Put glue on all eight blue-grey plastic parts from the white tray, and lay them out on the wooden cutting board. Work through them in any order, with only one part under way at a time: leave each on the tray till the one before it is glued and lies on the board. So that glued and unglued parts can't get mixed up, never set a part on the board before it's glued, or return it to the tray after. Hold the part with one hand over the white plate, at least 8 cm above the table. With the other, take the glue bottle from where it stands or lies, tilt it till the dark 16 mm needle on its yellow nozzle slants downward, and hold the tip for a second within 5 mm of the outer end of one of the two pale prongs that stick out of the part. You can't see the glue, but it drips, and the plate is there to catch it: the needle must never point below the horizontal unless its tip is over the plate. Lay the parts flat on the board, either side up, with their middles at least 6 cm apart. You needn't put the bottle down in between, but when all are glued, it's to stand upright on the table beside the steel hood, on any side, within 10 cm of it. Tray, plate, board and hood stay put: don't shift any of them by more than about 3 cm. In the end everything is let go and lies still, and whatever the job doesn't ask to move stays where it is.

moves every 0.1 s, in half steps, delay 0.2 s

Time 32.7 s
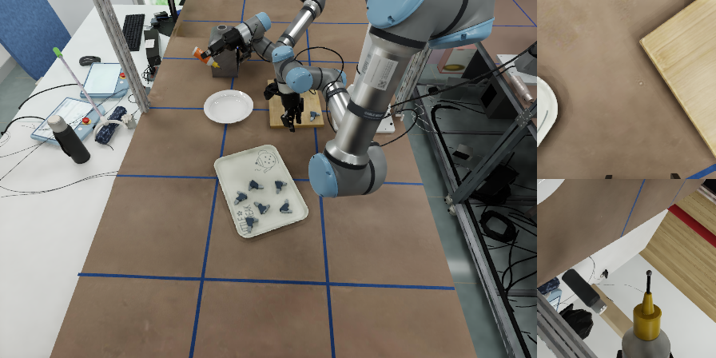C553 R435683542422516440533428439037 L528731489518597485566499575054

L343504289496734500500
L341506287496738500500
L339506285496740502500
L339506285494744502500
L339506283496746504500
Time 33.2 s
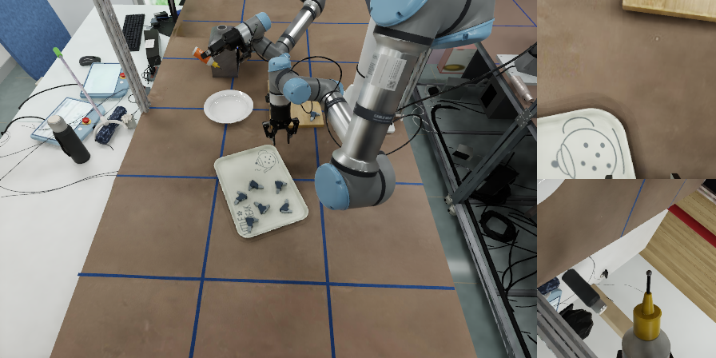C553 R435683542422516440533428439037 L512733467500598478600499500054

L347506293496734504500
L356506303496724506500
L374504326494694506500
L395502349496664506500
L420500383496626506500
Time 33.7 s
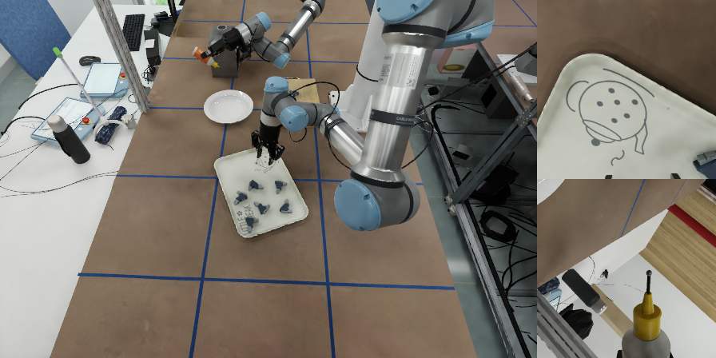C553 R435683542422516440533428439037 L495734446484598487565500424054

L447500418496588506500
L468498449498552504500
L483500473498526502500
L491500484498512502500
L496500492
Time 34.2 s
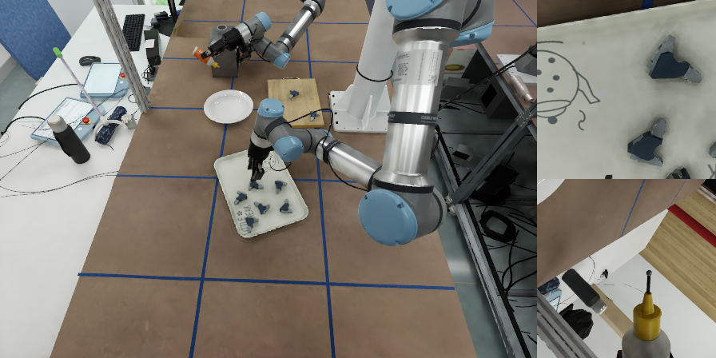C553 R435683542422516440533428439037 L486734433477597496518500402054

L498500494
L496500496
L496500496
L496498498
L496498498
L496498498
L496498498
L496498498
L496498498
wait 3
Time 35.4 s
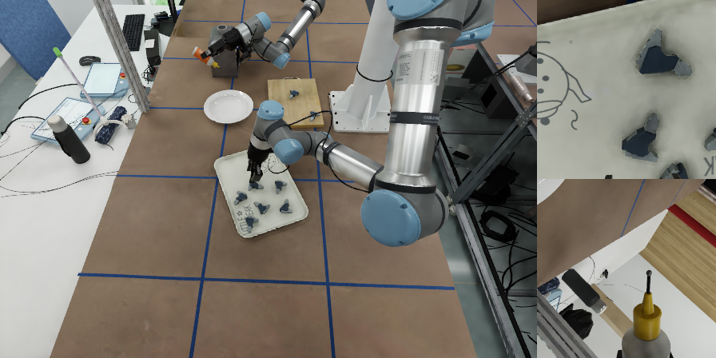C553 R435683542422516440533428439037 L486734432476597496516500401054

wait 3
L504512500
L508522502
L512546502
L516568501
L514574500
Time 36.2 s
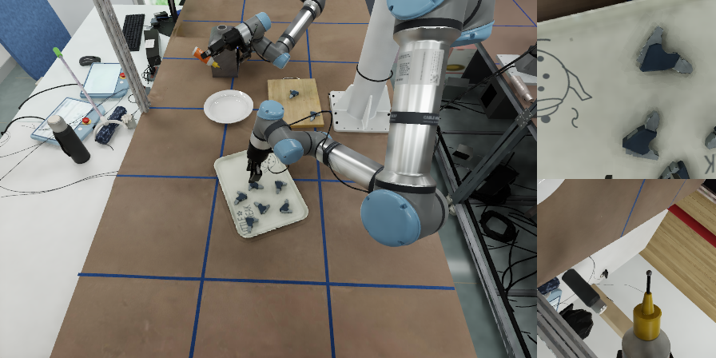C553 R435683542422516440533428439037 L486735432476597496516500401054

L512574500
L508564500
L506556500
L504542500
L502530500
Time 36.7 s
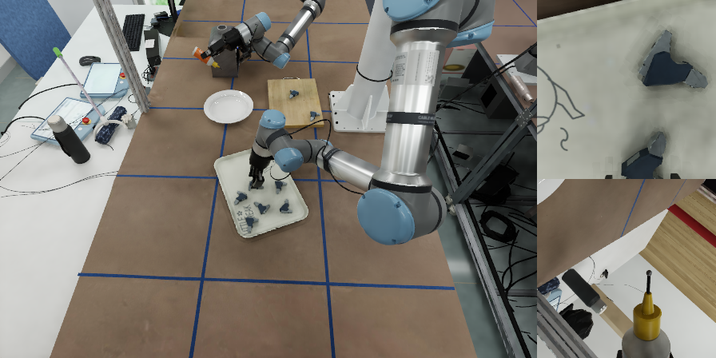C553 R435683542422516440533428439037 L487744432476597496516500401054

L502516500500500498460
L502506500500500498460
L502502500500500498460
hold
L504500500500500498460
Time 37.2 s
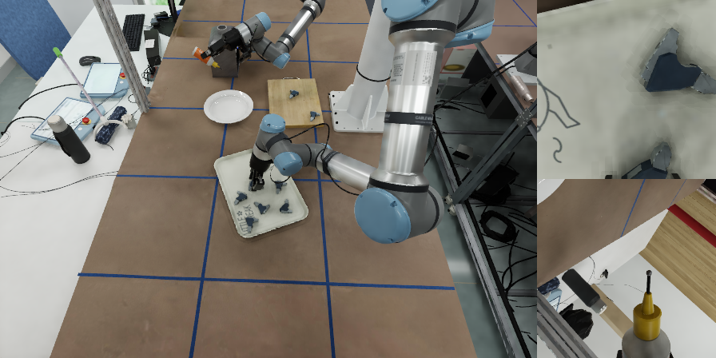C553 R435683542422516440533428439037 L487748432476597496516500401046

L504500500500500500462
L504500500500500500462
L502486500500500500462
L502472500
L498432508502492498490
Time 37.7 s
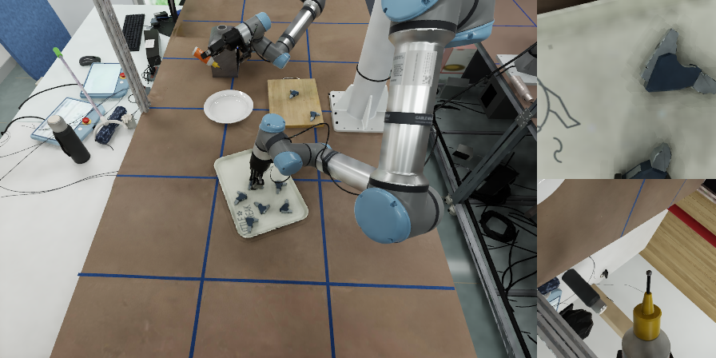C553 R435683542422516440533428439037 L487748432476597496516500401038

L495396518502484498490
L484382557508454494490
L473378593512426492490
L460396635516394487490
L451414666519370483490
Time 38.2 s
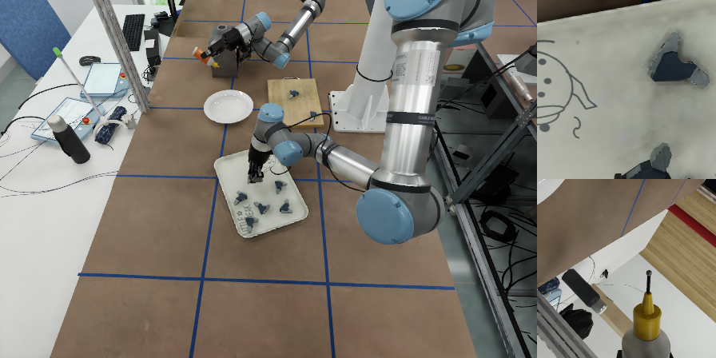C553 R435683542422516440533428439037 L486735436478597495527501404038

L444430686521354481490
L440440698523346481490
L437446704527346481490
L435448708531348483490
L435448712538356487490
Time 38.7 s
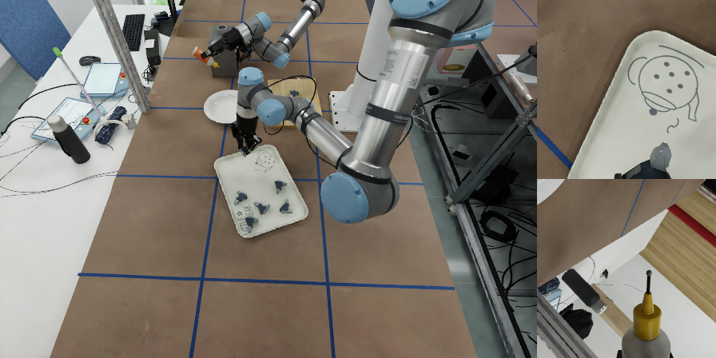C553 R435683542422516440533428439037 L478724462490599494583505445038

L433448712544364489490
L431448714552376496490
L431448714558386502490
L433444706558402506490
L434440700556416508490
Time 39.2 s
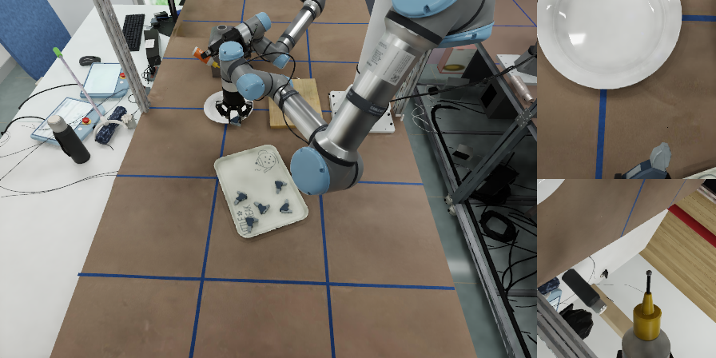C553 R435683542422516440533428439037 L468717491494599509599505509038

L444438680544436509490
L449436660534452507490
L462444625522470505490
L471450597512482504490
L480462569506492502490
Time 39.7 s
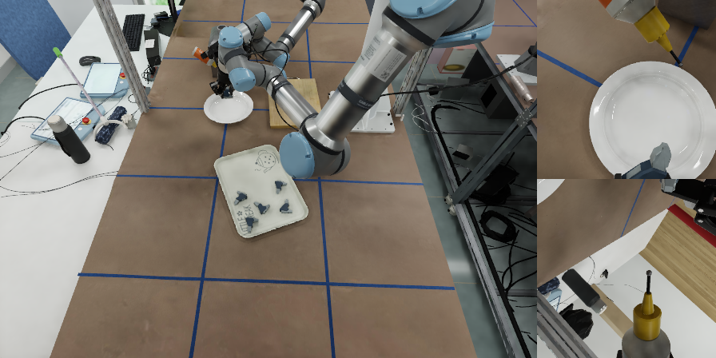C553 R435683542422516440533428439037 L458707521481593531586501551038

L488472548
L493484530
L495492518
L496496510
L498500506
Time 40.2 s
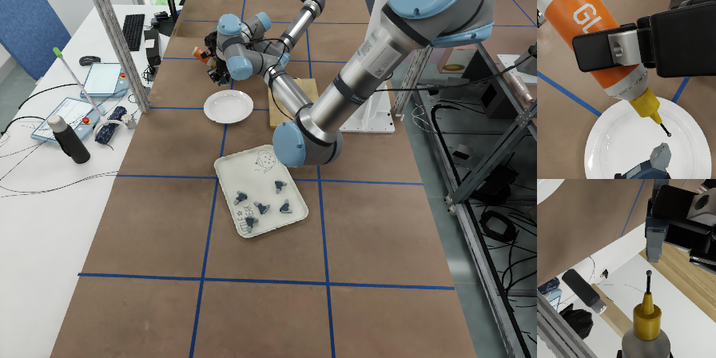C553 R435683542422516440533428439037 L455702529479592533585500553038

hold
hold
hold
hold
hold
hold
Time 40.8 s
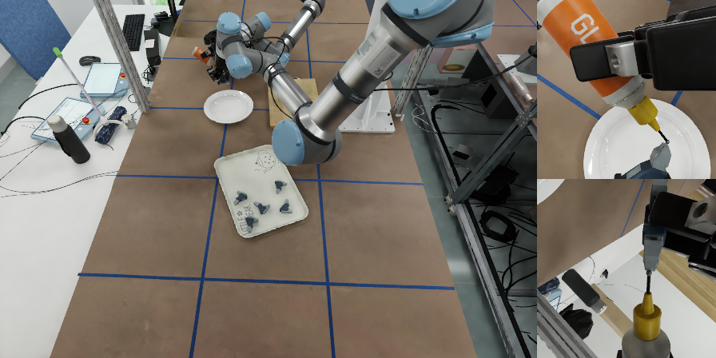C553 R435683542422516440533428439037 L455701530479592533584500554038

hold
hold
hold
hold
hold
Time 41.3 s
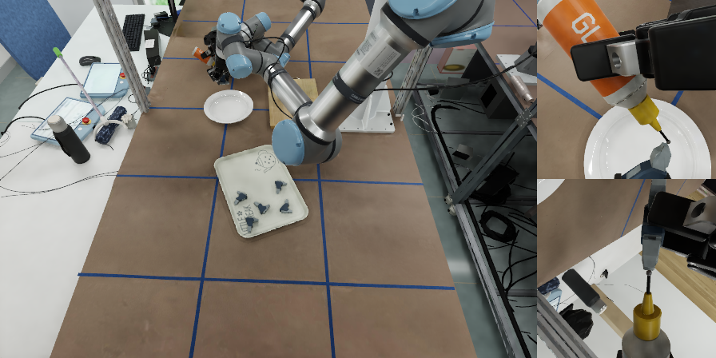C553 R435683542422516440533428439037 L455702530479592532584500554038

hold
hold
hold
L506508486
L509518474500498500490
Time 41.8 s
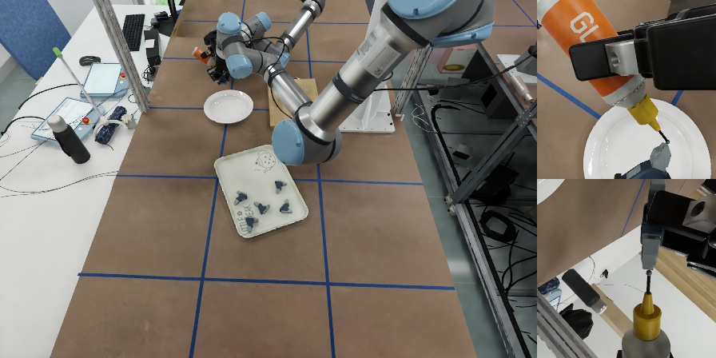C553 R435683542422516440533428439037 L455702530479592532584500554038

L537542457500476492490
L560562446499452482490
L593568459499414468490
L615570476499382456490
L632564496496356448490
L642560509496340442490
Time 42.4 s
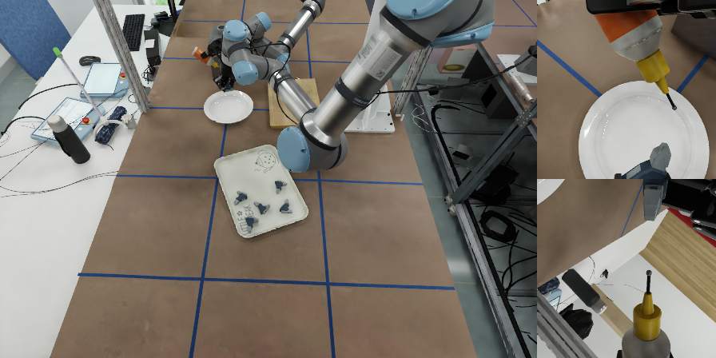C553 R435683542422516440533428439037 L463709525480594528569493572038

L649558519496332438490
L651554529496330438490
L658554547498328434490
L664554563502326432490
L665552599506336430490
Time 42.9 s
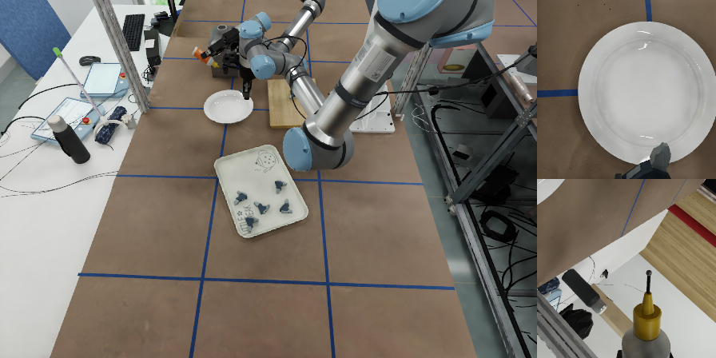C553 R435683542422516440533428439037 L484718527493599514490485598038

L664554627512344430490
L649554661520372437490
L632552686526400445490
L604564675527428457490
L579576652525452469490
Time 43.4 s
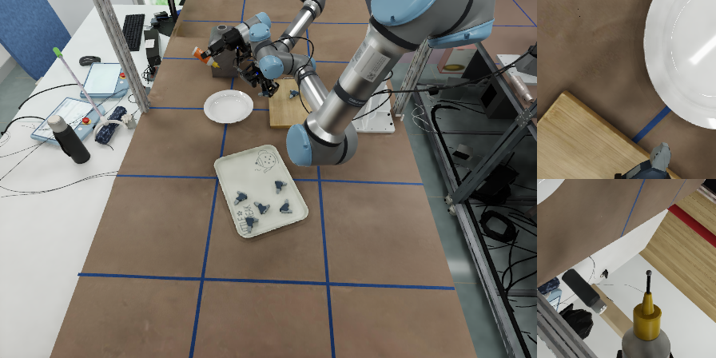C553 R435683542422516440533428439037 L506726544512597523423494563038

L549580602517470479490
L530582563512484488490
L515572534506492492490
L507560516504496496490
L502542506
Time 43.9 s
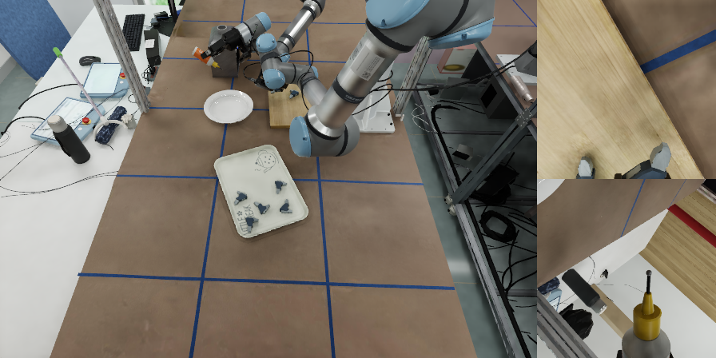C553 R435683542422516440533428439037 L515736561518592535411499546038

L502528502
L500514502500500500516
L500504500500500500516
L500500500500500500516
L500498500500500500516
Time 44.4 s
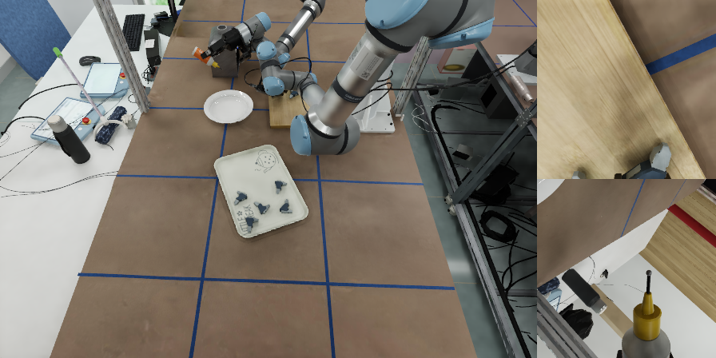C553 R435683542422516440533428439037 L515742562518591536411500545038

L500498500500500500516
hold
hold
hold
L500484500
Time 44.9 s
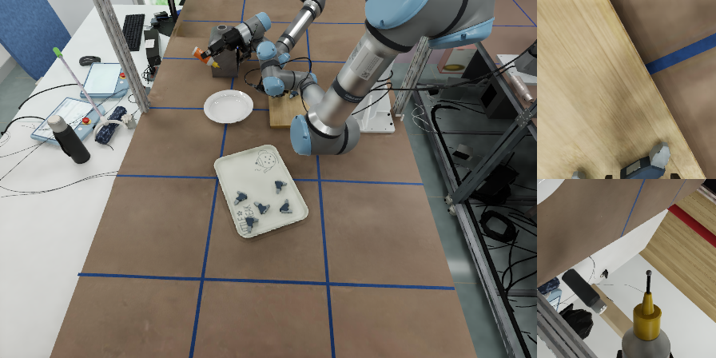C553 R435683542422516440533428439037 L515742562518591536411500545054

L500470500
L500442488
L497420474498500500500
L496424432494502502500
L497436396492504502500
L497458352490506504500
L498474320488508506500
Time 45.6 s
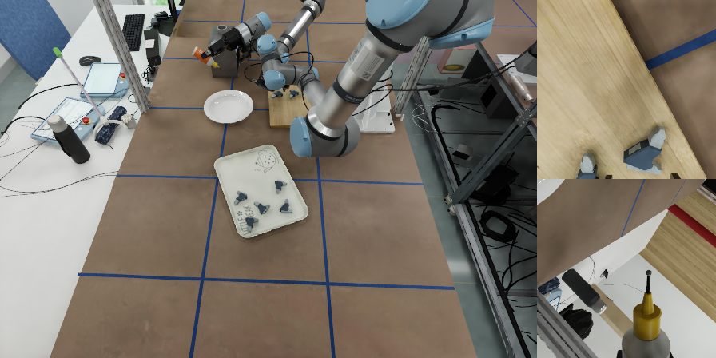C553 R435683542422516440533428439037 L515733558518592535411500546054

L497486298486510506500
L499494288486510508500
L499498282486510506500
L499500280488510506500
L497502278488510506500
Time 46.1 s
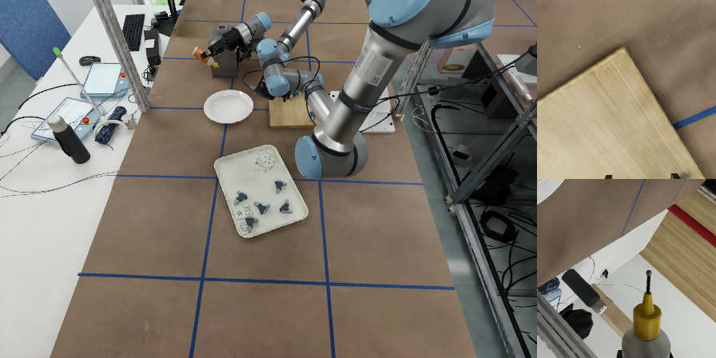C553 R435683542422516440533428439037 L515730530516595528413500550054

L499504278490510504500
L499506278492510504500
L499506278494510502500
L499508280496510502500
L499508280496510502500
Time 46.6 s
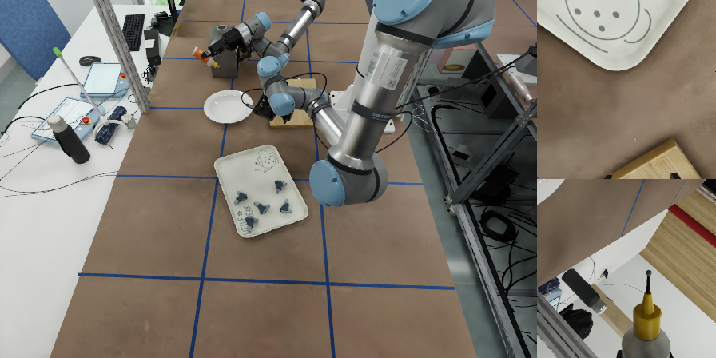C553 R435683542422516440533428439037 L514731497514596522416500554054

L499510280496510502500
L501510280498510502500
L501512284498510500500
L501512290500510500500
L500512312500508500500
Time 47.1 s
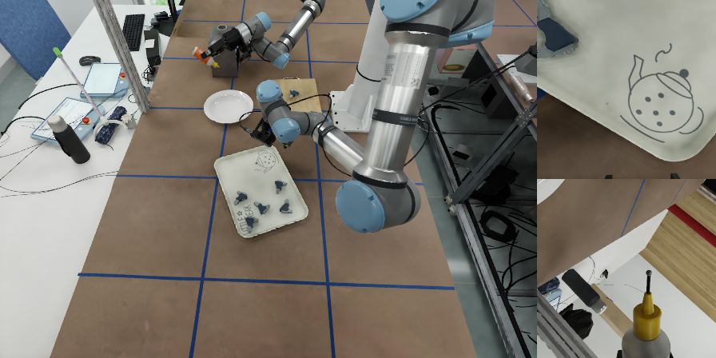C553 R435683542422516440533428439037 L514732464514597520419500559054

L501510334500506500500
L502510370
L501508402
L502504436
L501504460
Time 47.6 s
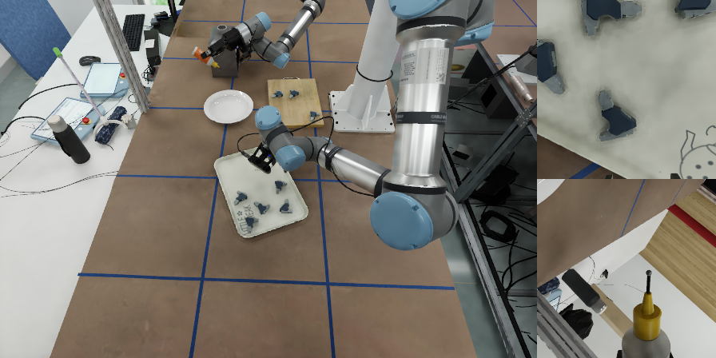C553 R435683542422516440533428439037 L514734439515597519421500562054

L501502478
L500502488
L500500494
L500500496
hold
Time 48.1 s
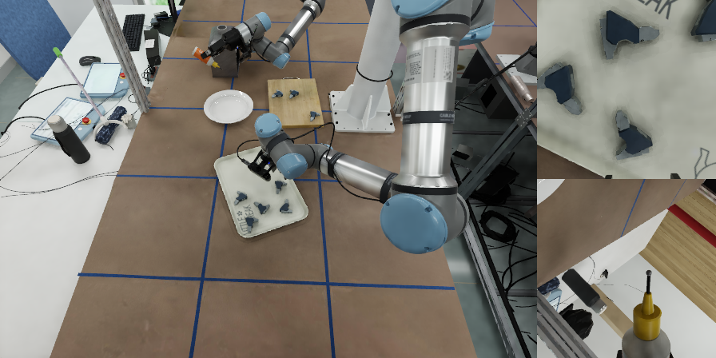C553 R435683542422516440533428439037 L514734435515597519421500562054

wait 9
L498510498
L498522494
L496544490
L494564488500498500500
L494570492
L496572494
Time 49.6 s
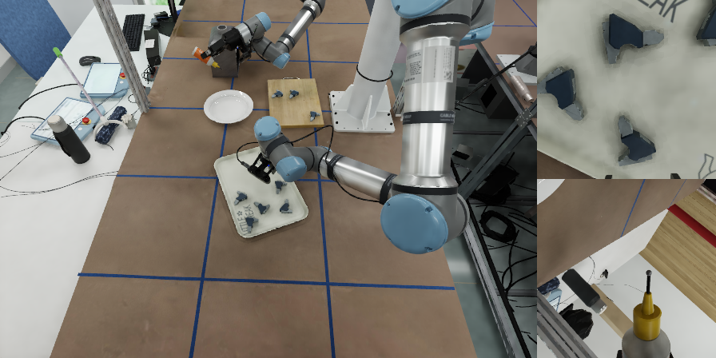C553 R435683542422516440533428439037 L514737433515597519421500562054

L498562498
L498554500
L498538500
L498526500
L498512500500500500460
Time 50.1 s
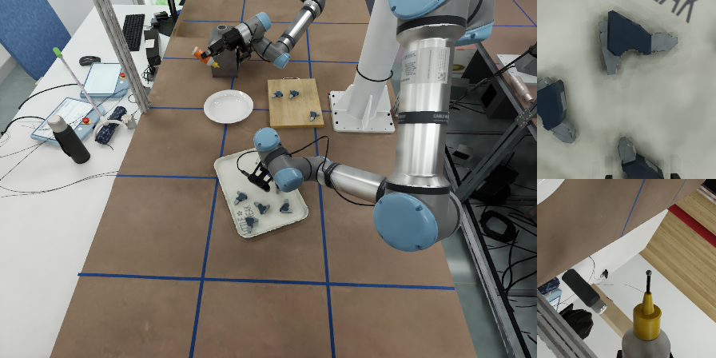C553 R435683542422516440533428439037 L513747432515597519421500561054

L498504502500500500460
L498500502500500500460
hold
L500498502500500500460
L500498502500500500463
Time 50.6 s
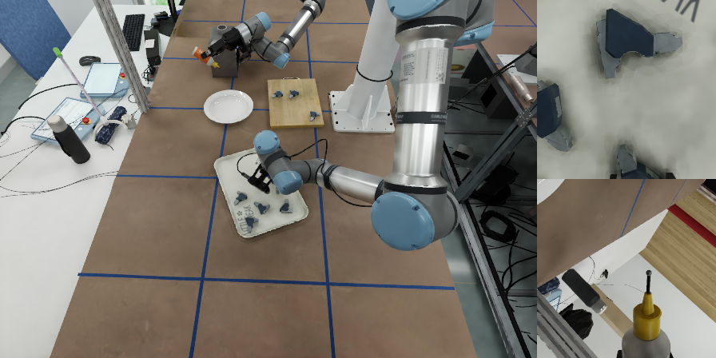C553 R435683542422516440533428439037 L513748432515597519421500561042

L500498502500500500463
L500484502500500500463
L500470502
L496430510500506502490
L493398518500514504490
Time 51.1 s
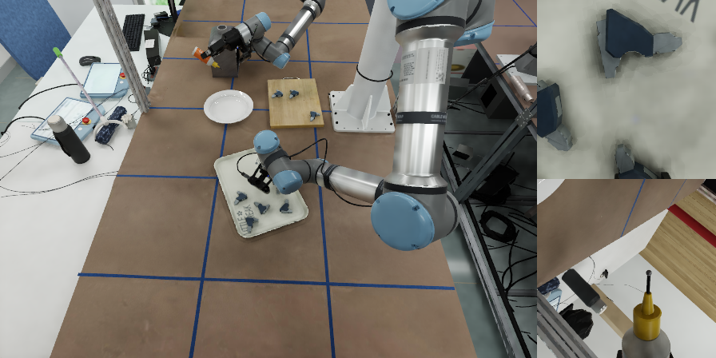C553 R435683542422516440533428439037 L513747432515597519421500561038

L476384551498540508490
L459380583498566512490
L440398622497596516490
L425416653497620520490
L415434671497636524490
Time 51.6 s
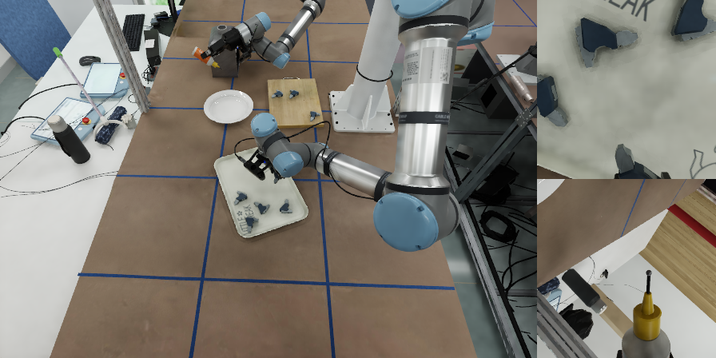C553 R435683542422516440533428439037 L511734438515597517430499571038

L408444681497646526490
L408450689499648528490
L406454693499646530490
L404456693503640532490
L404456695507636536490
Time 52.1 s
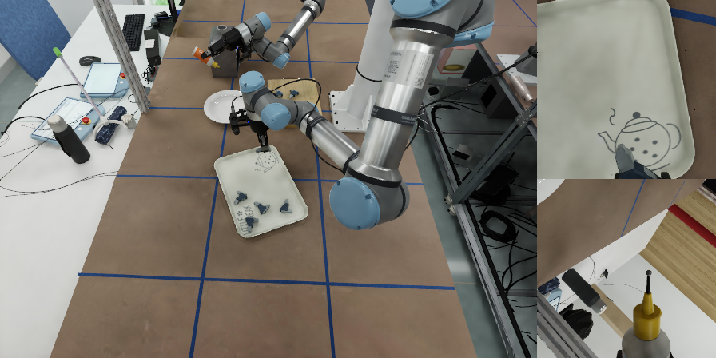C553 R435683542422516440533428439037 L496723466510599506500494600038

L404456697513626538490
L404456699517620541490
L402456701527610543490
L402456701533600543490
L406450695535588539490
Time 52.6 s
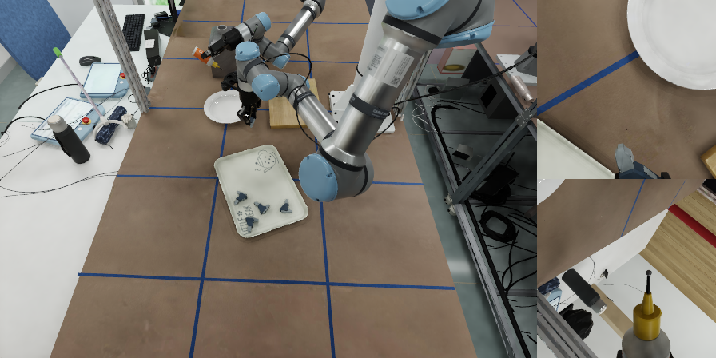C553 R435683542422516440533428439037 L483718492497600509559495581038

L410444689535576535490
L419438665529558527490
L427434644523542521490
L444440612514526514490
L455448586508516508490
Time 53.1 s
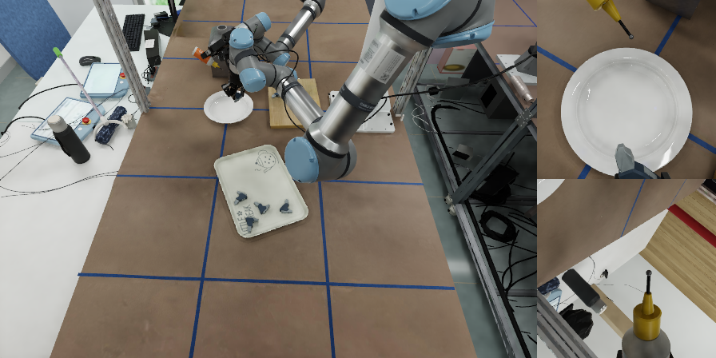C553 R435683542422516440533428439037 L469709523486594531589498545038

L468458561504508504490
L475468543
L485478529
L491488516
L494492508
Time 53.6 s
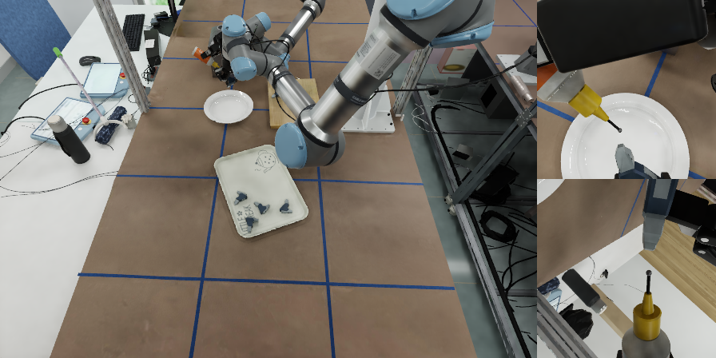C553 R435683542422516440533428439037 L463703533485592536592500539038

L496496504
hold
hold
hold
L500498502
L502496502
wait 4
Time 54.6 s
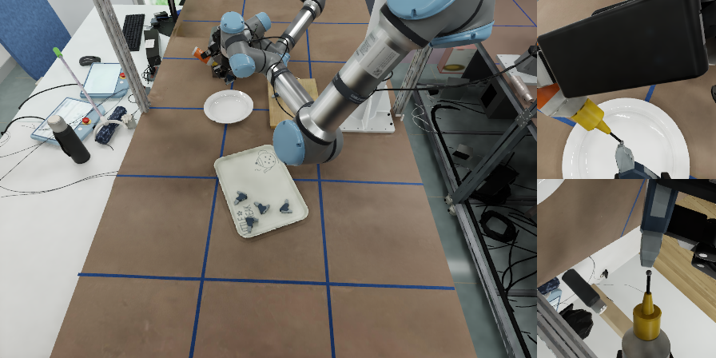C553 R435683542422516440533428439037 L462702534485592535592500539038

hold
hold
hold
hold
hold
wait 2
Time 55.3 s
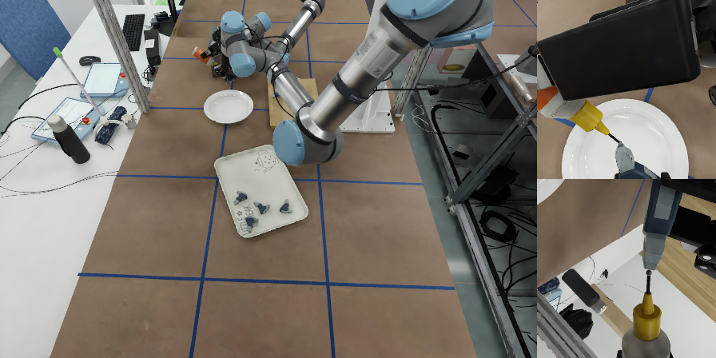C553 R435683542422516440533428439037 L463701535485592536592500539038

hold
hold
hold
hold
hold
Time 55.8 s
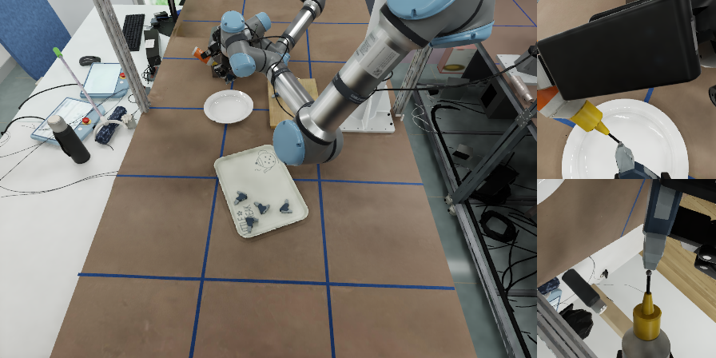C553 R435683542422516440533428439037 L463701535485592536592500539038

hold
hold
L506512488498496500490
L511520478498490498490
L535542455494472494490
L554562434492456490490
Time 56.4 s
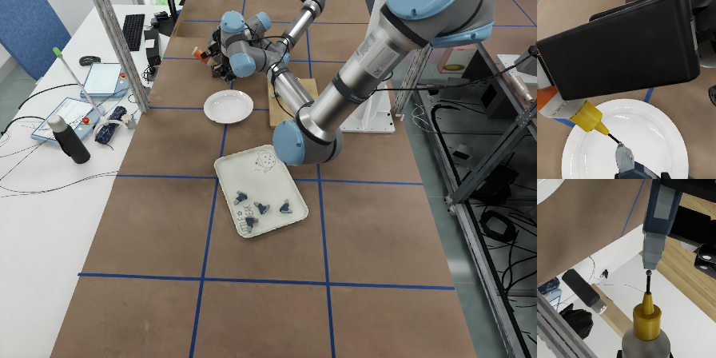C553 R435683542422516440533428439037 L463702534485592535592500539038

L592576429487430478490
L624584430487408470490
L658582449487384458490
L683576466488366450490
L702570483490354446490
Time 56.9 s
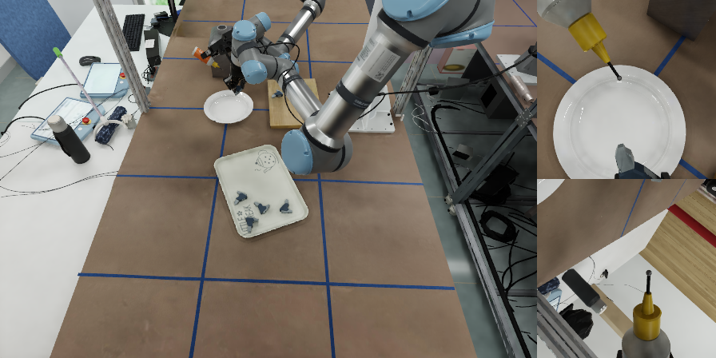C553 R435683542422516440533428439037 L475712525485595525574494567038

L712564493490348442490
L716560501490344440490
L720560503490344440490
L714564507492348440490
L710570507492352440490
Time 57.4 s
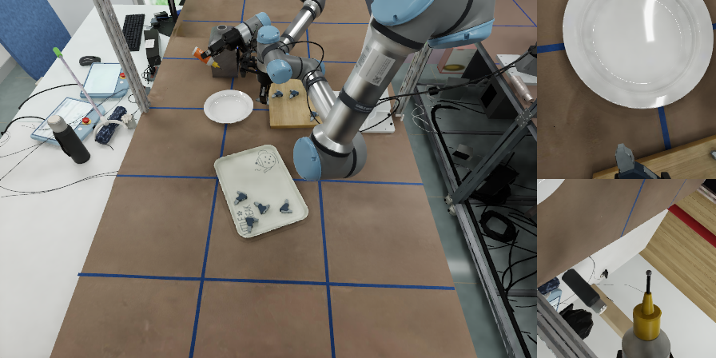C553 R435683542422516440533428439037 L505722524499599514504486599038

L674582506492374450490
L642592505495398458490
L594590505495430472490
L556588500497458482490
L528574499498478490490
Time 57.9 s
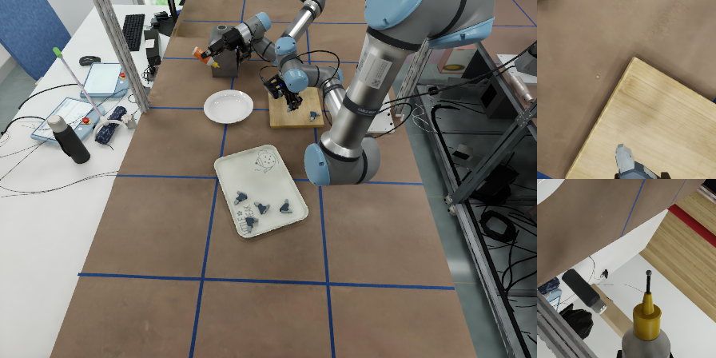C553 R435683542422516440533428439037 L531734525515598516439497579038

L514560498500490494490
L506542498500494496490
L504528498
L502514498500498498516
L502504498500500500516
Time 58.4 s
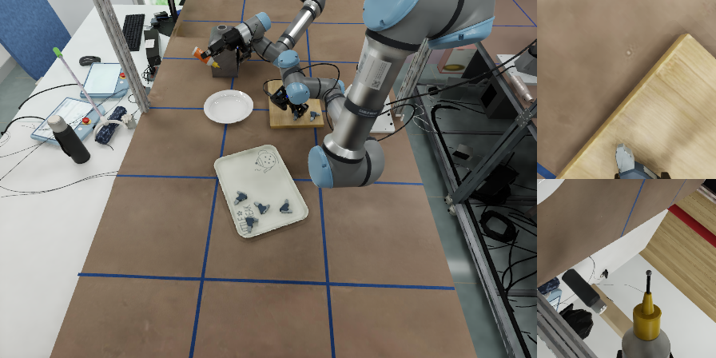C553 R435683542422516440533428439037 L535743526517597517432500573038

L502500498500500500516
L502500498500500500516
L502500498500500500516
hold
hold
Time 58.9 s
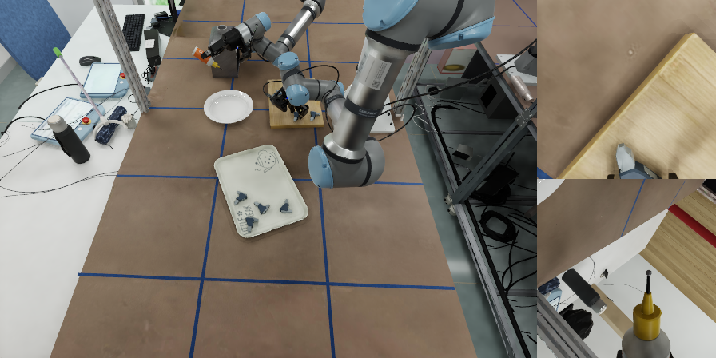C553 R435683542422516440533428439037 L535744526518597517432500573052

hold
L500482498
L500468498
L494440486498498500500
L485416474498496500500
L464420435500490500500
L447434402500484498500
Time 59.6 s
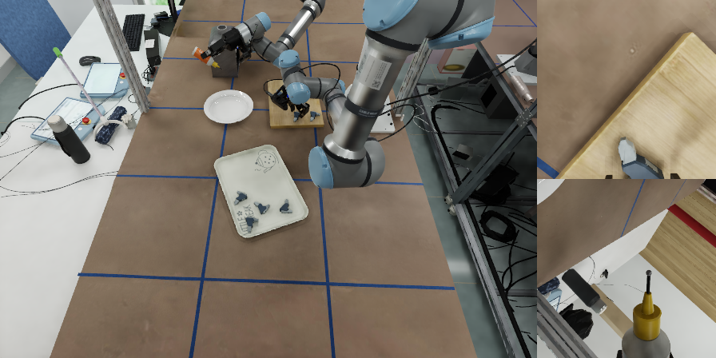C553 R435683542422516440533428439037 L535740525517597517431500573054

L428454364500478498500
L413472337500472498500
L404482319500470500500
L398488309500468500500
L396494303500468500500
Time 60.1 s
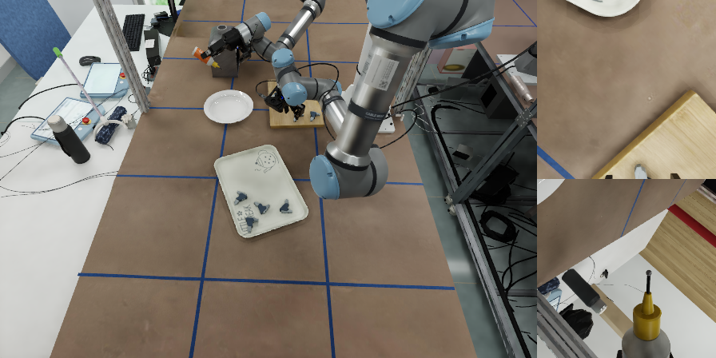C553 R435683542422516440533428439037 L527732510516597518425500567054

L396496301500466500500
L396500301500466500500
L395502299500466500500
L395506297500466498500
L395506297500466498500
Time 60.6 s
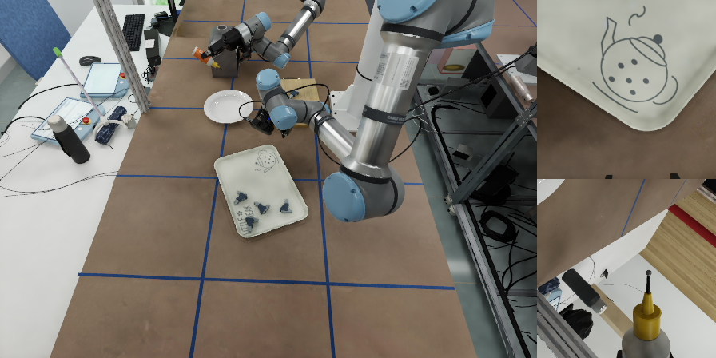C553 R435683542422516440533428439037 L509731478512597520414500552054

L395508297500466498500
L395510297500466500500
L396510301502466500500
L398512303502468500500
L408510323502470500500
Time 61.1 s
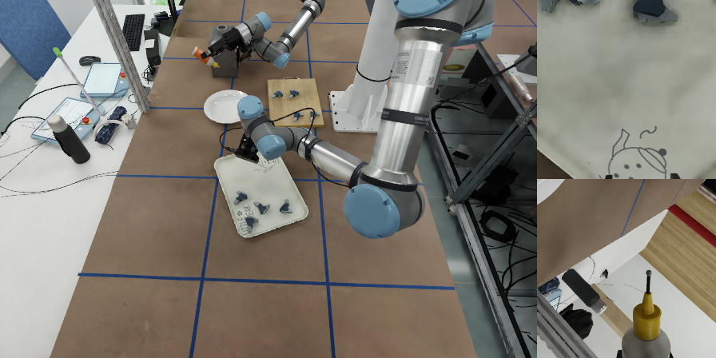C553 R435683542422516440533428439037 L493733448509597522407500536054

L419510343500474500500
L438508378500480500500
L455506407500484498500
L470504441500490498500
L483502465500494498500
